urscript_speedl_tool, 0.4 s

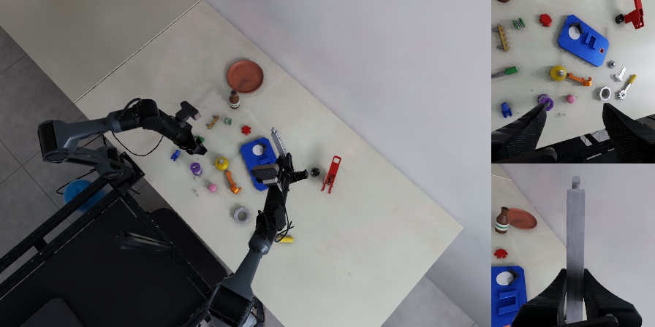R 119 1078 317, 24 32 92, 85 -52 -4, 18. L -160 1100 369, 47 88 -10, 63 -41 -66, 70. Camera 1337, 0 96 27, 100 0 0

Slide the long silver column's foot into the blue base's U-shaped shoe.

speedl(in_tool([0.075, -0.077, -0.035, 0.19, 0.33, -0.26]), a=5) # right
rq_move(255) # right
speedl(in_tool([0.000, 0.039, 0.004, -0.29, -0.16, -0.29]), a=5) # left
rq_move(119) # left
